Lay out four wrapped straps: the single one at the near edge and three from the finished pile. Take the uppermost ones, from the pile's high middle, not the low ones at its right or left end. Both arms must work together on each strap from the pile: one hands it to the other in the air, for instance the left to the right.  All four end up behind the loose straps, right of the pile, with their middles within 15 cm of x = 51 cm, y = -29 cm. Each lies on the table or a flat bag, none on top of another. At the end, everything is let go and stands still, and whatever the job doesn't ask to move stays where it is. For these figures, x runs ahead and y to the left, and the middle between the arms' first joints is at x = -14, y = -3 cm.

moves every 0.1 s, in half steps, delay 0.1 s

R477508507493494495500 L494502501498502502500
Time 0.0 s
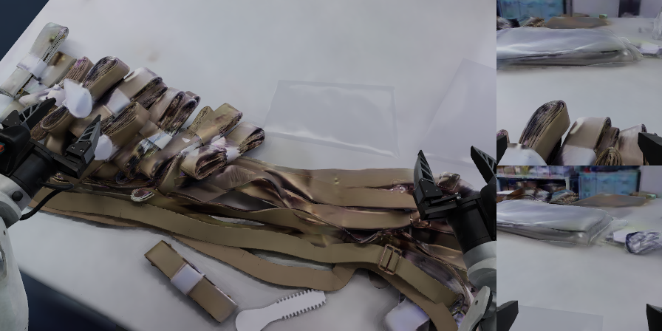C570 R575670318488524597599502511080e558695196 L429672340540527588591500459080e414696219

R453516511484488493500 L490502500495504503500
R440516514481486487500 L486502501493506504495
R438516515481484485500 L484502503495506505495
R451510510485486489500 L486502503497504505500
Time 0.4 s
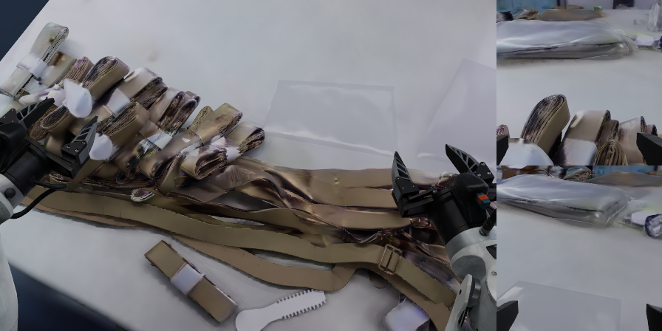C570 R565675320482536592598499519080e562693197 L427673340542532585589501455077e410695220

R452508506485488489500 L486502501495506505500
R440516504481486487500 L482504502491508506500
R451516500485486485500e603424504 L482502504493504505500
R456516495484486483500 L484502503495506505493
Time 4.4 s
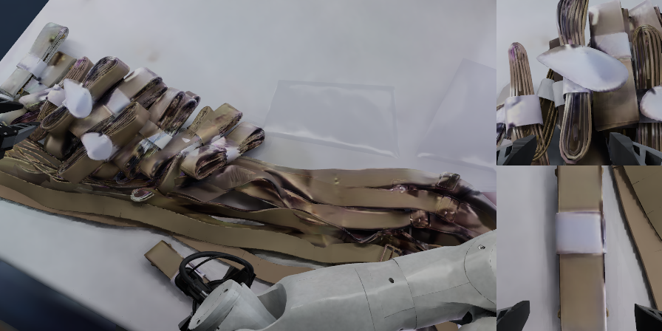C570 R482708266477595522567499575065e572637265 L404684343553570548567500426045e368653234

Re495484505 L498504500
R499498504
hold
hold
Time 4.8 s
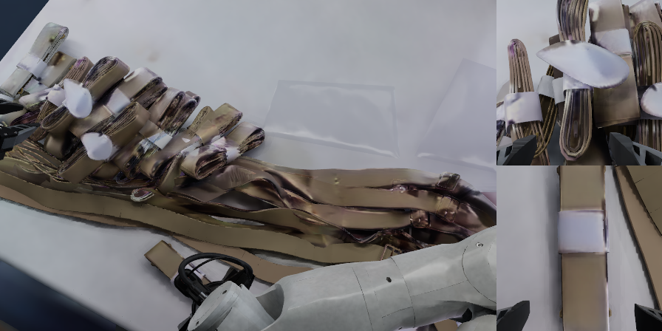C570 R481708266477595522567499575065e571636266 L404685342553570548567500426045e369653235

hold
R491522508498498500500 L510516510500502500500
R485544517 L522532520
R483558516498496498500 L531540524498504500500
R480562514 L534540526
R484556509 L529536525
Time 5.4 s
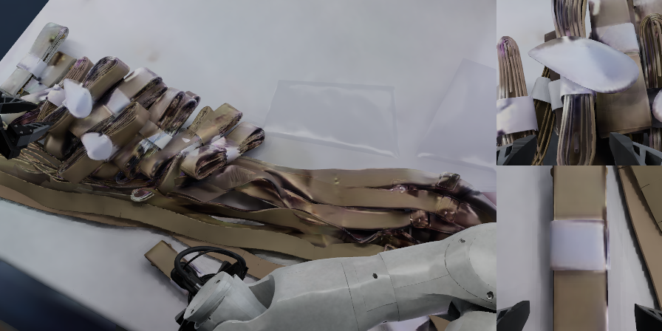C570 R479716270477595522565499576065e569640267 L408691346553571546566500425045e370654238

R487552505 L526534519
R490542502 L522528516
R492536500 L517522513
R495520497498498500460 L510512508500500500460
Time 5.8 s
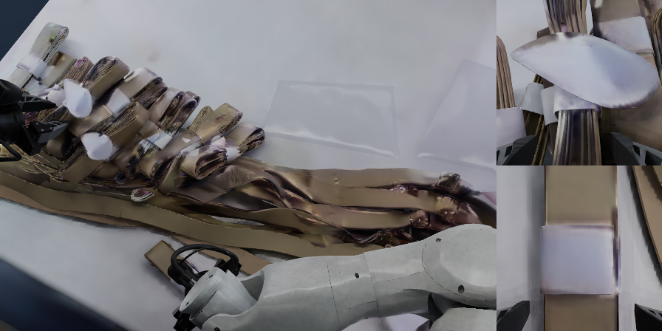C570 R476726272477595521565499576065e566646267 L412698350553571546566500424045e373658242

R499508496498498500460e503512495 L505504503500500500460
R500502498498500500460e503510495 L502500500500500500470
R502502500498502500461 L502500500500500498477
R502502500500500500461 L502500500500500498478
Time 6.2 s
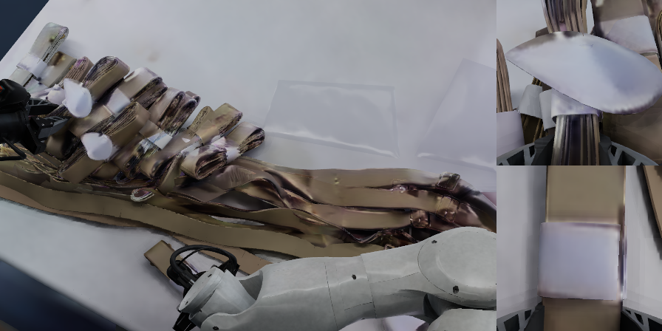C570 R476727272476595520564500577040e566648267 L413699351553571546566501424023e374659243

R502502500500500500461 L502500500500500500478
L502500500500500500478
R502482498 L502484500
R502462500 L500468500
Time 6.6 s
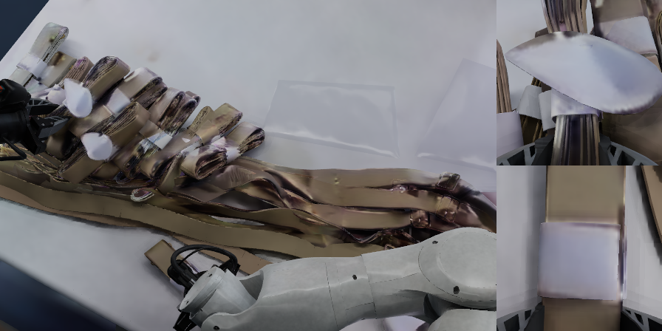C570 R476727271477595519565501576040e566646267 L413699351553571546566500425023e373658243

R505432515 L504440501
R512414528 L506424501
R518412539 L512420500
R521418543 L515424501
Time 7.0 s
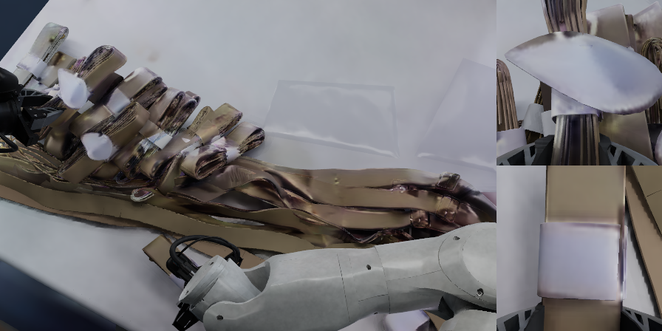C570 R478713274476595518564501577040e569639267 L414686350553571546566500425023e372656244

R514452528 L511454502
R503482516 L502482502
R500496502
hold
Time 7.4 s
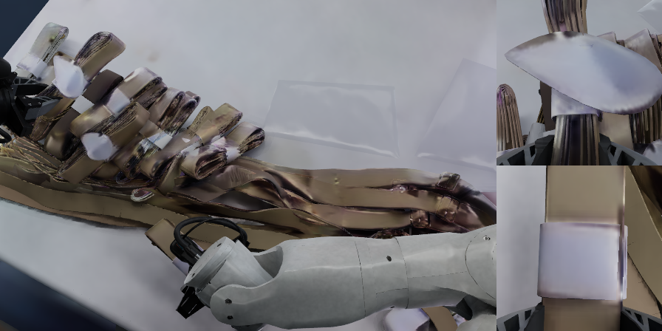C570 R480707278476595520564500576040e573634265 L415680351553571546566500425023e372653245

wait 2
R522498520502504500490
R546498538502510500490
R539498531500510500490
R541498533500510500490
R551498541500512500490
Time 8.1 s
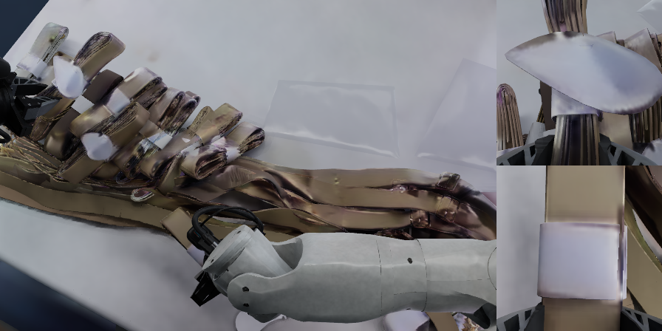C570 R487707283477595521568500574040e578633261 L415680351553571546566500425023e372653245

R562498553502516500490e538476468
R563498551502516500490e535474469
R566494554502514500490
R566496552502514500490
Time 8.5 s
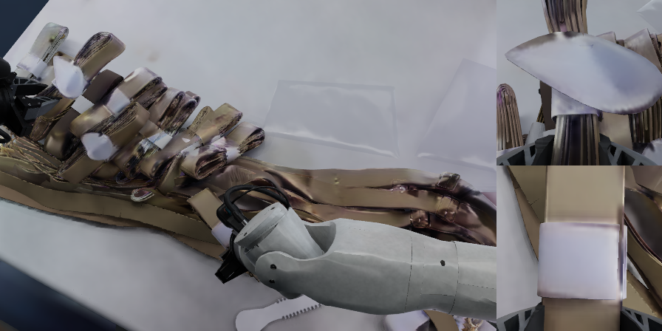C570 R497706291479595522573500568040e583630256 L416680351553571546566500425023e372653245

R542498535502512500490
R539498531500510500490e513478485
R551498539500512500490e515474481
R566492556504516499490
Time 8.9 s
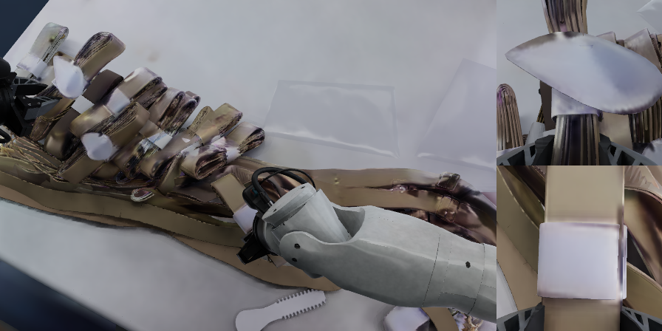C570 R508707299481595524579500562040e588628251 L416680351553571546566500425023e372653245

R542494536502510500490
R541498533502510500490
R549498539502510500490e509482486
R563498549500514500490e509476486
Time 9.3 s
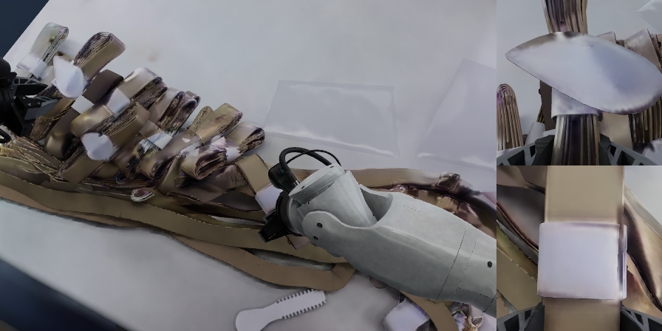C570 R516706305482595525582500557040e590627248 L416680351553571546566500425022e372653245

R542492536502510500490
R542492536504510499490
R551498539500512500490
R565498548500514500490e503482493
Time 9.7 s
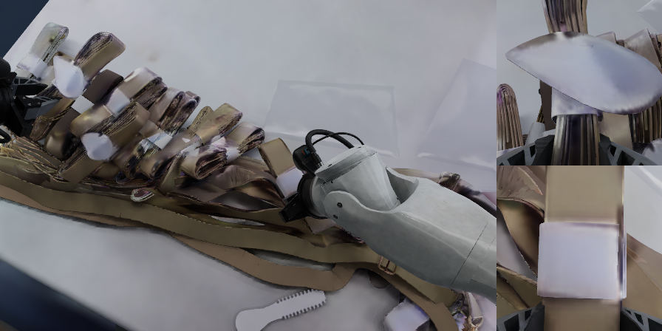C570 R527706313485595527587500550040e592623246 L416680351553571546566500425022e372653245

R541498531502510500490e498476498
R542492535504510497490
R547492544502510500490
R561498549502512500490
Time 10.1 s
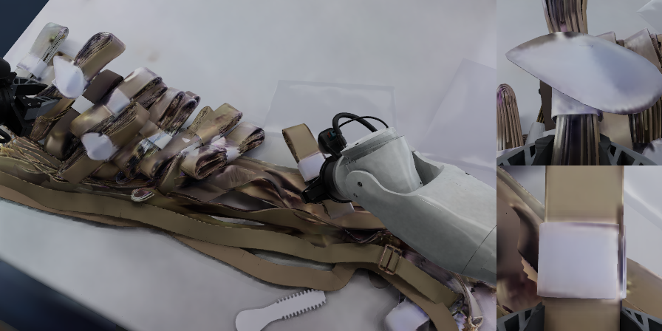C570 R536705320486595528590500544040e592621246 L416680351553571546566500425022e372653245

R539500531500510500490
R538500529500510500490e491478508
R548500537500510500490e490474510
R564490553504512497490
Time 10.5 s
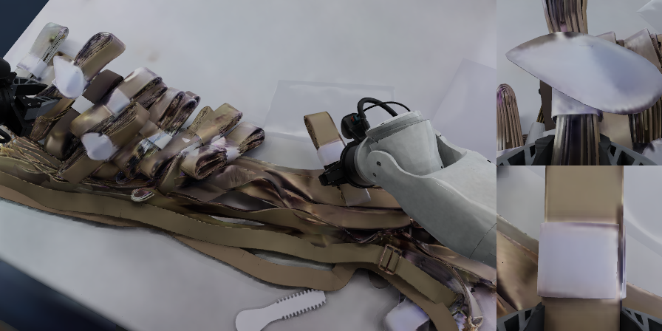C570 R546706326488595528593501537040e591620246 L416680351553571546566500425022e372653245

R538490535504508497490
R538498529500508498490
R548500537500510500490e485484517
R560500547502514500490e482482520
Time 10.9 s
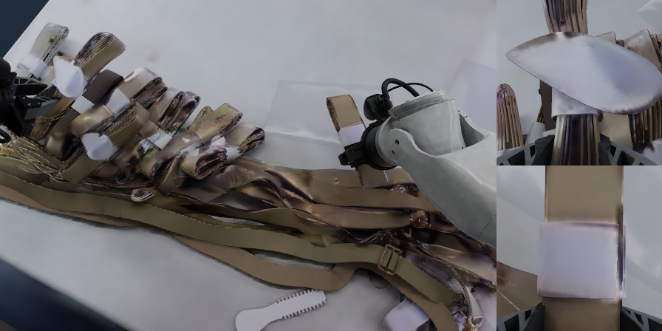C570 R553706333490595530595500532040e590618248 L416680351553571546566500425022e372653245

R537492533502508498490
R536492536502508498490
R547498540500510500490
R560500545502512500490
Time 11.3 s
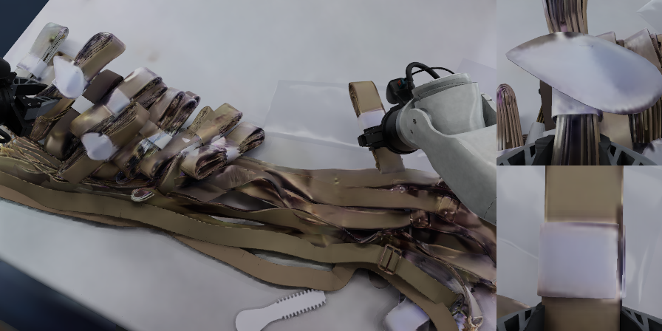C570 R564704341492595531597500524040e586616251 L416680351553571546566500425022e372653245

R536504527500508498490e478488521
R536510527500508498490e473490528
R544506544502508498490
R557508552502512498490
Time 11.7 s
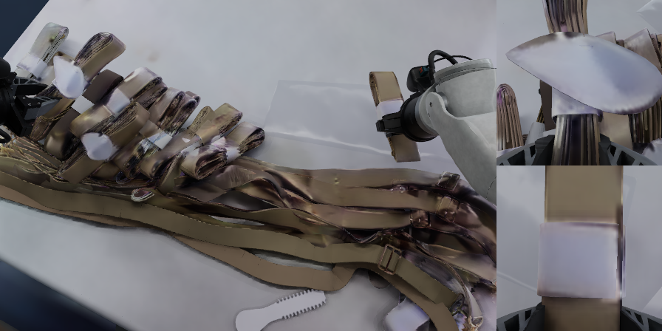C570 R573705348495595532598500517040e582617256 L416680351553571546566500425022e372653245

R534514526500506498490
R522536518500504498490
R523556522500506500490
R529570523498506498490
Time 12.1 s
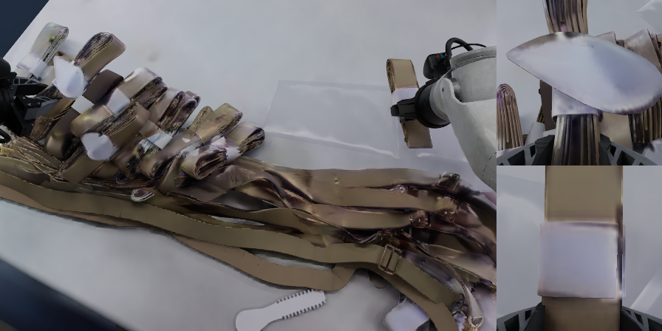C570 R580711354497595533599499512040e577622261 L416680351553571546566500425022e372653245

R515576515
R504578509
R498560500
R498540498
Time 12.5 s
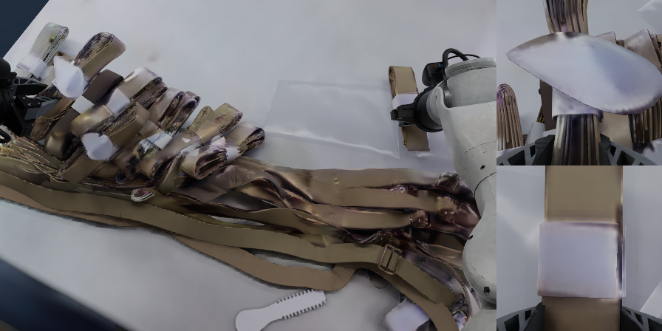C570 R583724356497595531599499511040e572631266 L416680351553571546566500425022e372653245

R498518500500500500518
R498508500500500500518
R500502500500500500515
hold
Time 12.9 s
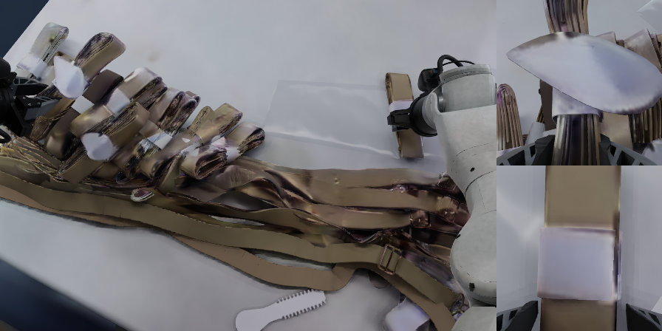C570 R583726356497595531599499511056e571634267 L416680351553571546566500425022e372653245

hold
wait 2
R499480496
R500458492
R504426487
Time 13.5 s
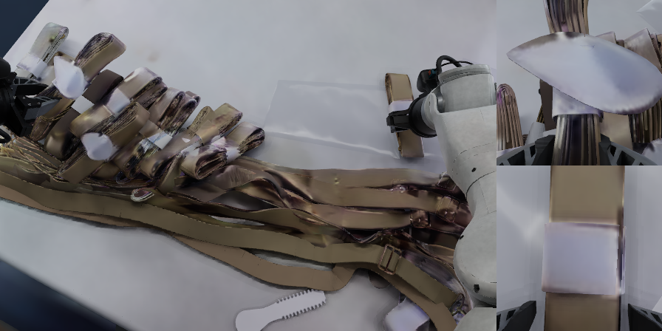C570 R582724355497595531599499512057e572632266 L416680351553571546566500425022e372653245

R502408481
R500406482
R498414480e529432464
R500448490e514456479
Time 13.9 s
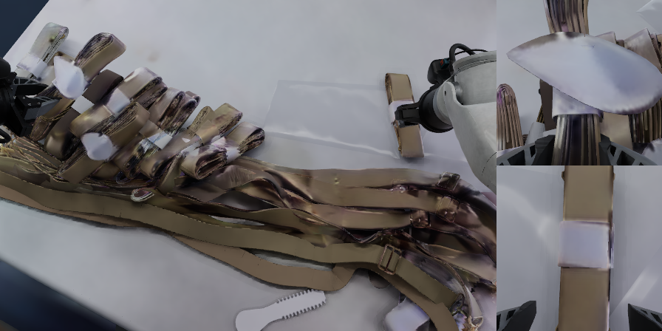C570 R581710351497595530599499511057e579621260 L416680351553571546566500425022e372653245

R504474501
R502494500
hold
hold
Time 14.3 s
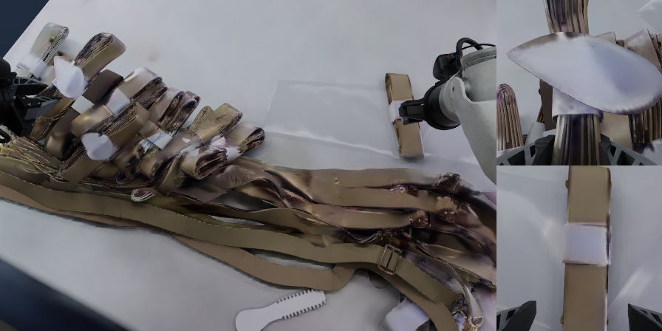C570 R581705350497595531599499511057e580616258 L416680351553571546566500425022e372653245

hold
hold
R484492493504490501500 L516504499502510502490
R465484487508482500500 L532506498505518503490
R451476481513474502500 L546508497505522503490
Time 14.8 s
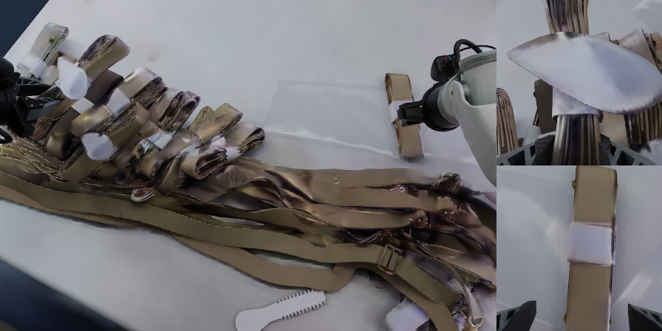C570 R578704349495594533598499518057e582614255 L419681350555571544561502420022e373653247

R445472478515470501500 L556508495507526505490
R442470475515468503500 L560508496507530505490
R438468476515466503500 L562506496507532505490
R440470475515468503500 L559506498507530505490
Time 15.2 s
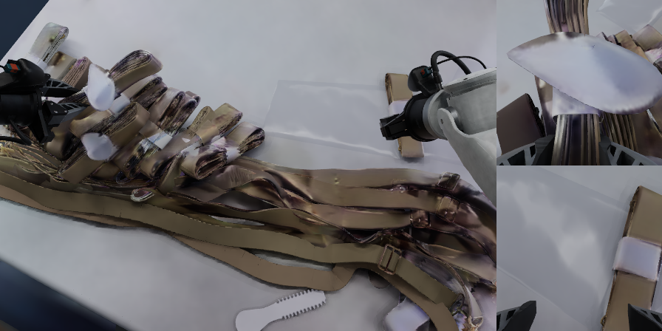C570 R566699344486590541591496540057e587610248 L430683349561571535542508410022e375655251

R440470475515468503500 L558506496507530505490
R442472475515466503500 L558506496509530506490
R442470477515466501500 L560506496509530506490
R442472477515468501500 L560508496507530505490
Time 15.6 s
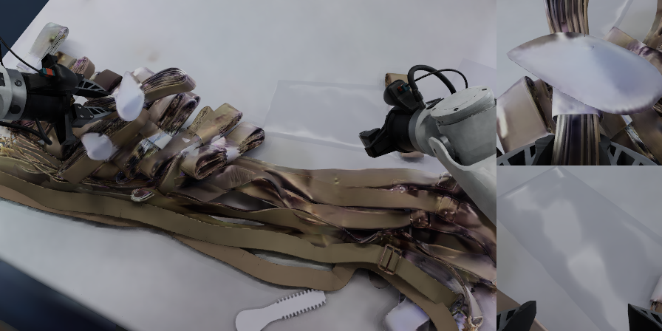C570 R554694339474585545579492561057e591608242 L442684347564572525521515403022e380656258

R440472477515468503500 L560508496507530505490
R442472475515466503500 L558506496507530505490e522488536
R442472475515466501500 L558506496507530505490e522482536
R440472475515468501500 L557508499507530507490
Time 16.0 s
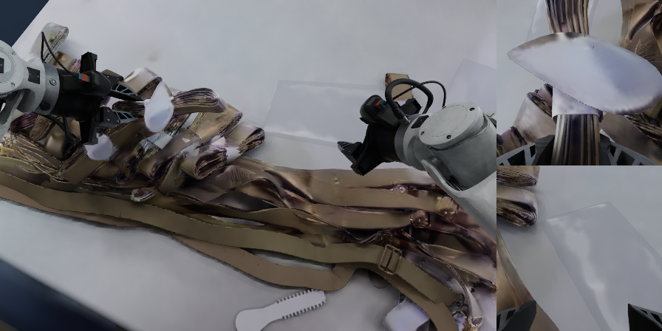C570 R541688334462580546562485577057e593607238 L454686346566574514499520402022e385656265

R438472474513466502500e509510486 L560508496507532507490
R438472474513466502500e510512490 L562508496507530505490
R438478474513468504500 L564508495507530505490
R434496485511474502500 L567506491505522503490e527482531
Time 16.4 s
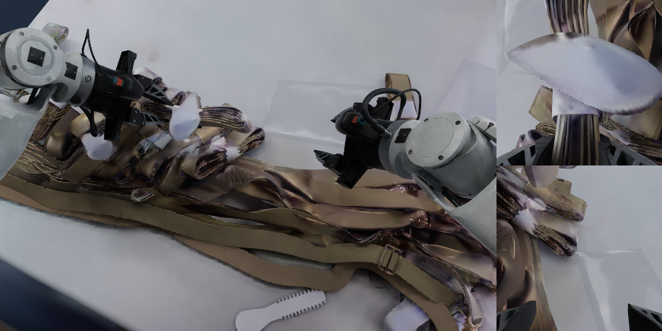C570 R529683329450575543542477588057e593607237 L467688345565576503476525406022e392655272

R433506499508480500500 L569502486504514501490e517480523
R435514503506482501500 L556502487505510503490
R450520506502490500500 L548500486502506502490
R468524513 L537500491
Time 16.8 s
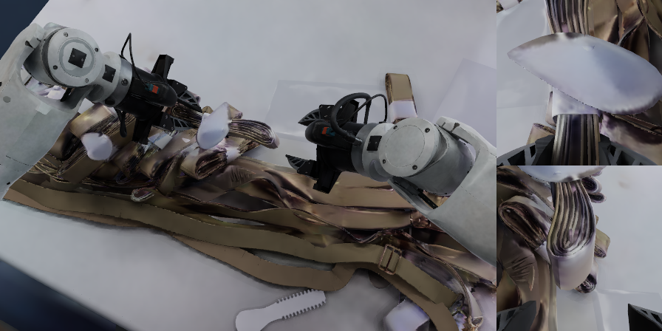C570 R518683330445572542533473591057e591607241 L477688342564577500469526409022e395653276

R474522511e489516527 L527500493
R477518509e492518522 L523500493e499486506
R483518507 L519500494e497482507
R487514507 L511500496
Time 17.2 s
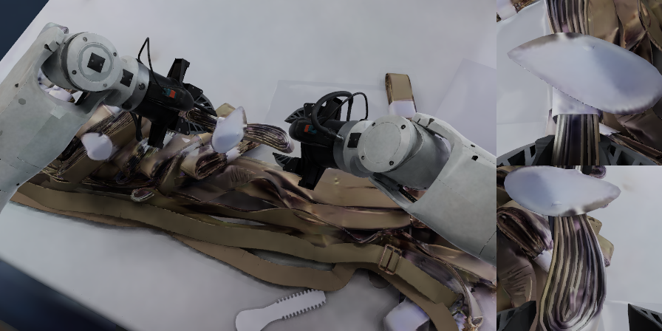C570 R513687332445573541532473591057e589609246 L483688341564577500468526409022e397652277

R487510507 L510500498
R487508505 L512500498
R487508505 L514500497
R487508507 L514500497
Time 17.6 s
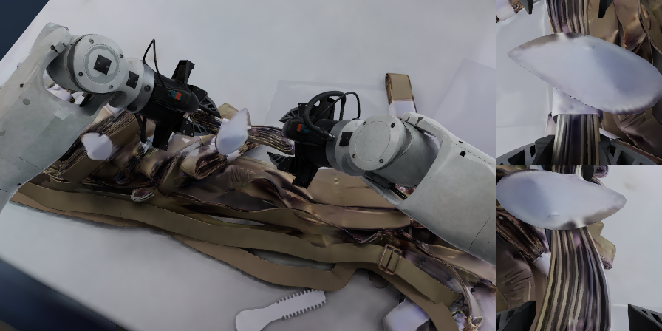C570 R511689333445573541532473591057e587610248 L485688340564577500468526409022e397651278

R491506504 L510500498e499486504
R494504501500500500460 L506500499e497484505
R496502501500500502460
R496500501500500502460
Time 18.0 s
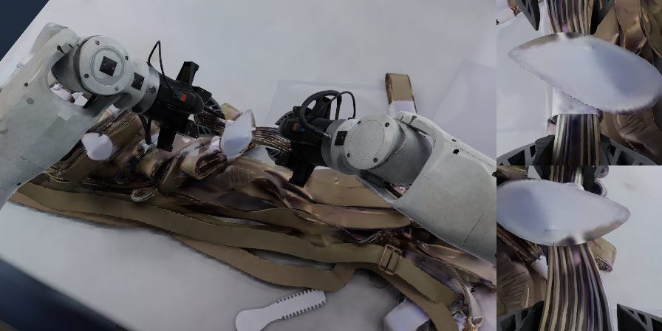C570 R510690333445573541532473591032e587610249 L486688340564577501469527409022e397650278

R498500502500500500469
R498498502500500500470
R498498502500500500471
R500498502500500500471
R500500502
R500500500
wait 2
L502500500500500500520
L502500500500500500520
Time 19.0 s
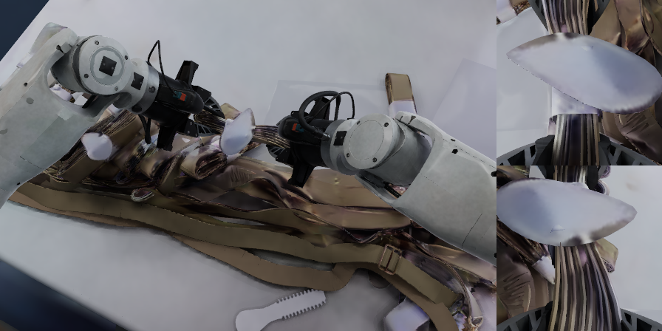C570 R510690334445573541532473591029e587610249 L486688340564577501469527409024e396650278

L500500500500500500515
L497500505
L497500505
L497500505
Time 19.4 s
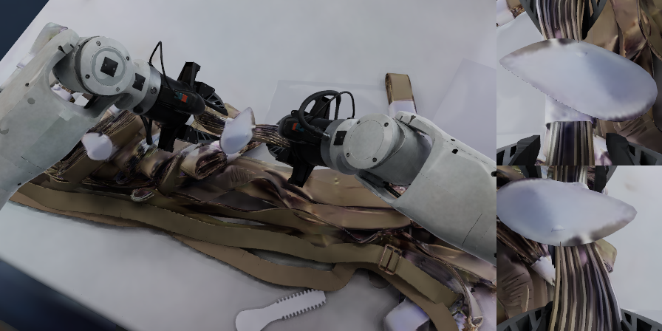C570 R510689334445573541532473591029e587610249 L487688339564577500468527409040e396649278

L496500503
R530504496500502502490 L476478503498498500500
R558506493498506502490 L457456500
R552506496498508500490 L466460503
R542504508499516504490 L460478496493488497500
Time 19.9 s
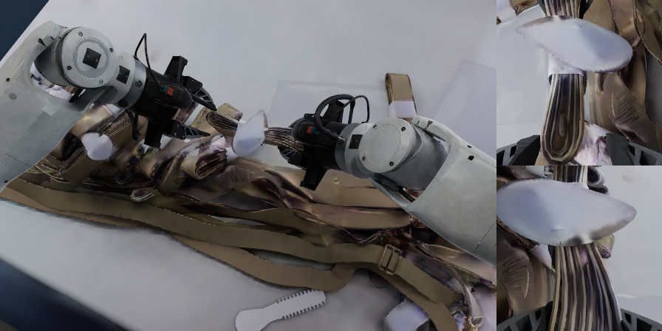C570 R516691333445573542534474590029e589611246 L482684340564577500469526408040e394648277

R544510516499524506490 L443486489487480495500
R546516515497524505490 L439490492489482494500
R544520516495526505490e515528485 L443498489486480493500e456486462
R551520522495532507490e515532485 L436502486482474493500e453486456
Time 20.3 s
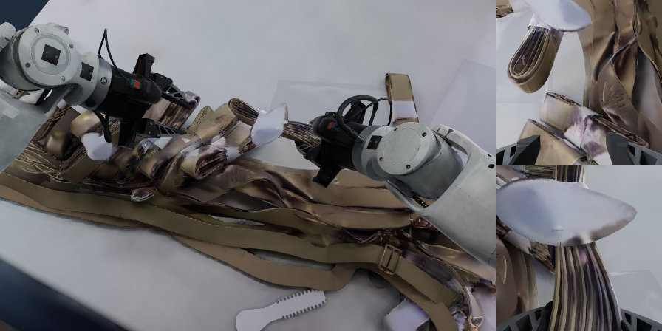C570 R525692337451571550550476583029e592614242 L470680338568573502483518403040e386646270

R540520514497524507490 L447506490487480498500
R542520514497524507490 L453502489487480495500
R547516521496532509490 L440502487482476491500
R540516514497524505490 L449504492489482496500
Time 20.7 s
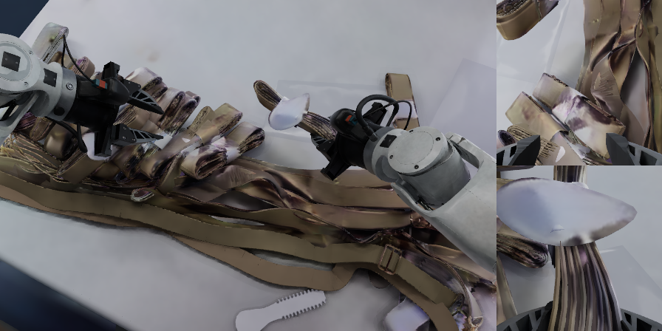C570 R532695340456569557565481573029e594618241 L460681336570572505498508400040e379644264

R538516515497524505490 L451504491487480496500
R547518521495532507490 L442502485482474491500
R538516515497522505490 L451504491487480495500
R535516513497522505490 L451506489487482496500
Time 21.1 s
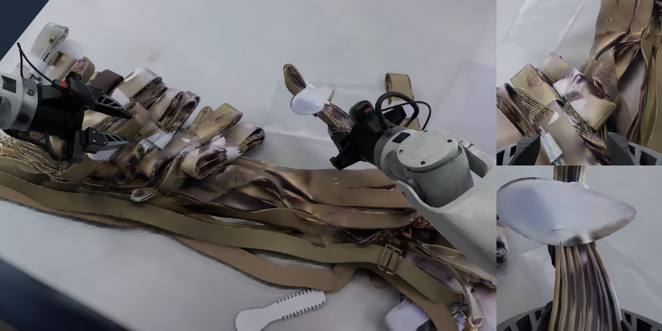C570 R541698344465569563580486559029e595620240 L447681334572569509516497401040e373641255

R545516522497532507490 L440502487482476493500
R538516515497522505490 L450502494487480496500
R537518513497522505490e504522499 L451504491487480496500
R547518521495530507490e502526500 L440504487484476493500
